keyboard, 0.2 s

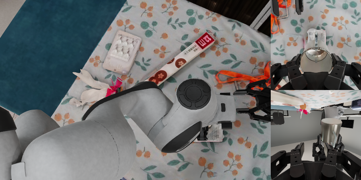R 327 921 223, -100 0 -3, 3 0 -100, 45. L 206 914 160, 26 96 0, -3 0 -100, 64. Camera 1091, 0 96 27, 100 0 0

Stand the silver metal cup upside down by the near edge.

R> x1 L> a9 r1 w17 q1 l1 x40
